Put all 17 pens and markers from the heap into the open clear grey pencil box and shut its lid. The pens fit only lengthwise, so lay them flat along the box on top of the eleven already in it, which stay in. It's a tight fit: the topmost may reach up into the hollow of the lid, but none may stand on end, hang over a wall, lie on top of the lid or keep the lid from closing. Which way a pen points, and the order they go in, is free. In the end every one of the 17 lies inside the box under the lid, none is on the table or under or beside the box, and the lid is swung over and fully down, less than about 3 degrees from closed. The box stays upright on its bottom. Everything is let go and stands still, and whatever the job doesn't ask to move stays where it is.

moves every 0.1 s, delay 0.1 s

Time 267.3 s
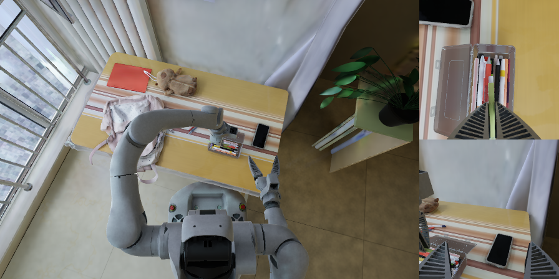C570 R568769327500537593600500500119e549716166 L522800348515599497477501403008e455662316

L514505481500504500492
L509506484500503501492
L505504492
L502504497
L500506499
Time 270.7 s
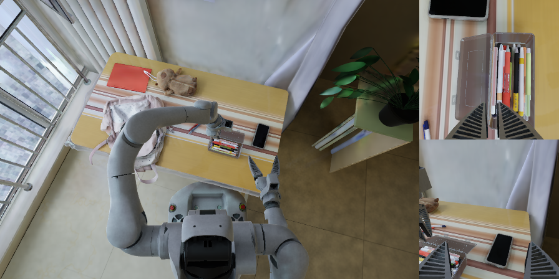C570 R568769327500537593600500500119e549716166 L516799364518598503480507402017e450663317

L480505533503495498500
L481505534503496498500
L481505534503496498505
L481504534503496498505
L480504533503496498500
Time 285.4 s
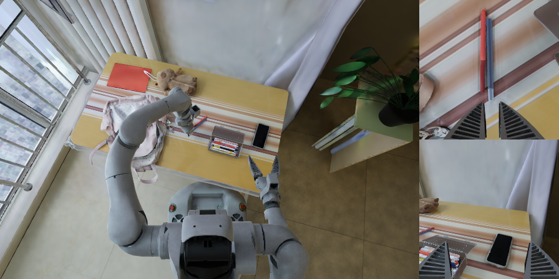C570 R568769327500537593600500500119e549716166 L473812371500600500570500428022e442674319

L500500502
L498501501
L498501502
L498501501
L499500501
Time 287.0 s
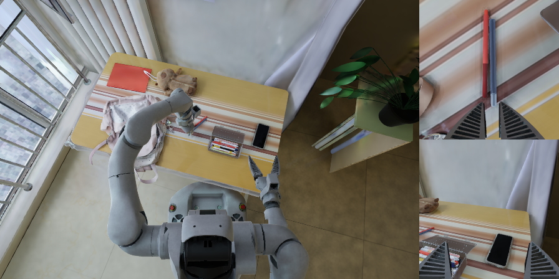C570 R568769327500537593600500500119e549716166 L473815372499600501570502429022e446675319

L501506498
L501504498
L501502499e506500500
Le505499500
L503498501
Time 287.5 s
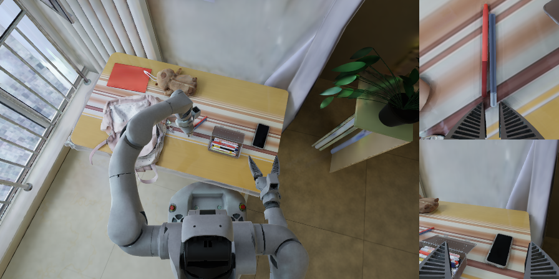C570 R568769327500537593600500500119e549716166 L473817372499600501570502429022e447676319

L502499500
L502499499
hold
L501499500499500500484
L501500500499500500484
hold
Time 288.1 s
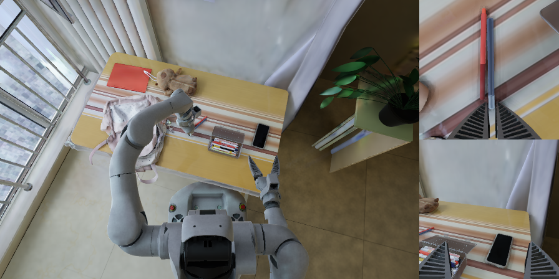C570 R568769327500537593600500500119e549716166 L474816372500600500570500429009e448675319

L498501499
L498501499
L498501499
L498495499500500500493
L498490499500500500493
L499482500500500500494
L502476501
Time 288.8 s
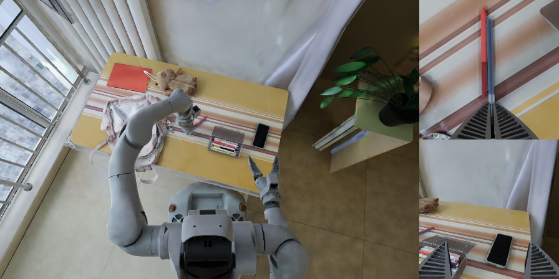C570 R568769327500537593600500500119e549716166 L473814372499600500570501428001e447674319

L504470501
L503467501
L500500500
L500500500
L500497499
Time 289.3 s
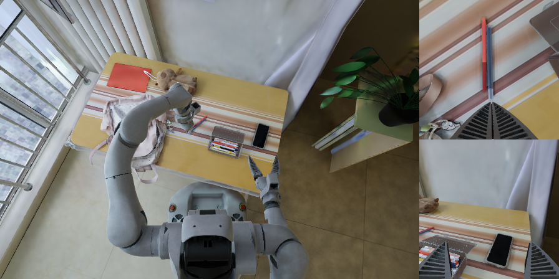C570 R568769327500537593600500500119e549716166 L473807371499600500570501428000e445668318

L502493502
L503498500
L504498499
L504498499
L502499500
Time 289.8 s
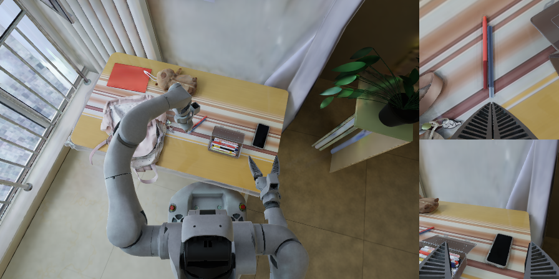C570 R568769327500537593600500500119e549716166 L473805371499600501570501428000e445667318

hold
hold
L507499506500500500514
L513500513501500499508
L519502520503501497528
L521504521504501496522
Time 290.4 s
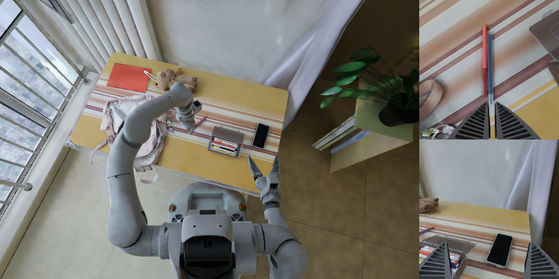C570 R568769327500537593600500500119e549716166 L477805376501600502570500429017e449669318

L518503518504501496512
L514506514503501497500
L511508512e514510500
L510509509e515510499
L507508508501501499500
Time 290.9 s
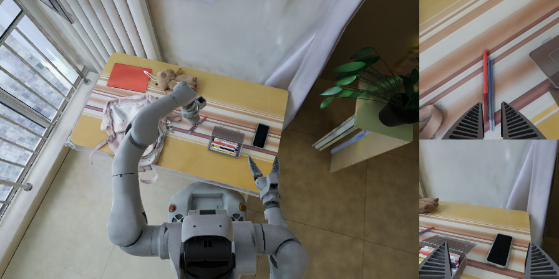C570 R568769327500537593600500500119e549716166 L484807382506600506570500428029e453672318

L506507505
L504505505501500499500
L504504505
L503504505
L504504504501501500500
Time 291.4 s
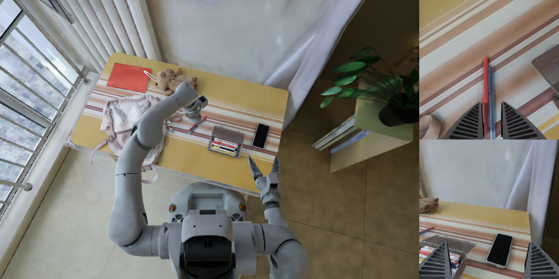C570 R568769327500537593600500500119e549716166 L486809385507599507570500428029e456676318

L502505504502501500500
L501504504
L501503501
hold
hold
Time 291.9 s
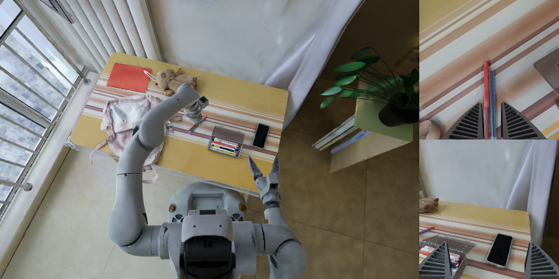C570 R568769327500537593600500500119e549716166 L487810386507599508569501428029e457677318

hold
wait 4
L499502501
L499504502
L498505501
L498504500
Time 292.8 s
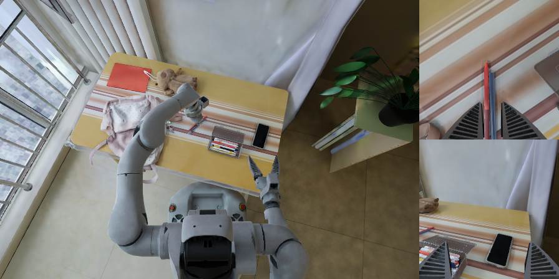C570 R568769327500537593600500500119e549716166 L488811387508599509569501428029e458678318

L497504500
L497505500
L497506500500500500500
L498505500
L497505500
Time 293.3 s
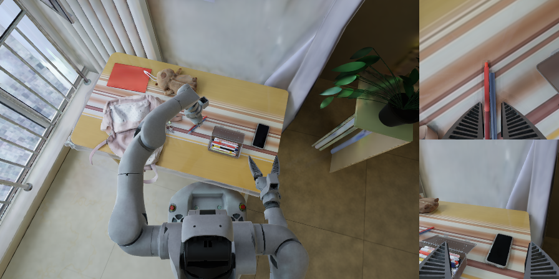C570 R568769327500537593600500500119e549716166 L488813387508599509569501428029e458679318

L497505500
L498506499
L498506499
L498506499
L498504500
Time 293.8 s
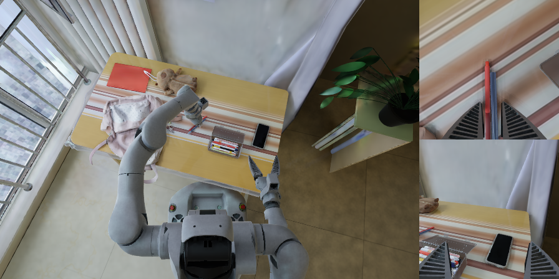C570 R568769327500537593600500500119e549716166 L487815387508599509569501428029e458681318

L498502500
hold
hold
hold
hold
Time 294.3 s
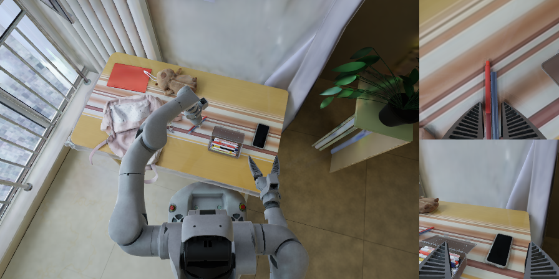C570 R568769327500537593600500500119e549716166 L487816387508599509569501428029e459682318

hold
hold
L500500500500500500482
L500500500500500500482
L500500500500500500492
L500500500500500500495
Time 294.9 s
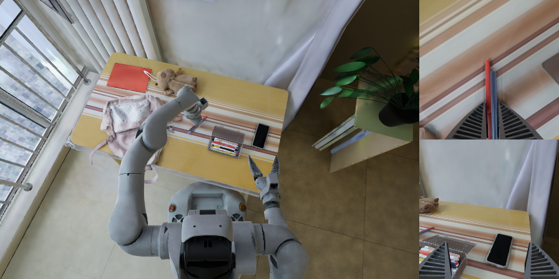C570 R568769327500537593600500500119e549716166 L487816387508599509569501428016e459682318

L500500500500500500495
L500500500500500500495
L500495500500500500484
L500489500
L500481500
L501476499
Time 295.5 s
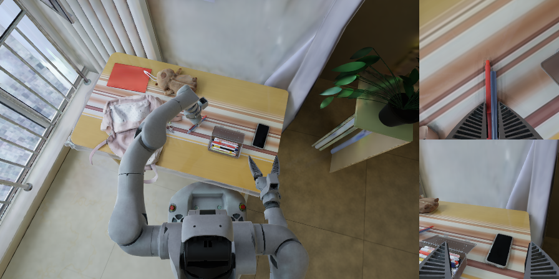C570 R568769327500537593600500500119e549716166 L486814387508599509569501428016e458680318

L500472500
L500469500500499499488
L500479500500499499488
L500491501500500500488
L501498499500500500492
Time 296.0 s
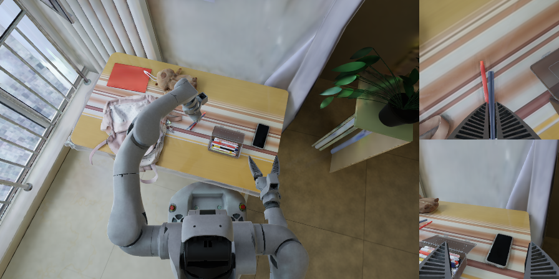C570 R568769327500537593600500500119e549716166 L487803387508599509569501428008e454672318

L501499499500500500492
L500499499500499500492
hold
hold
hold
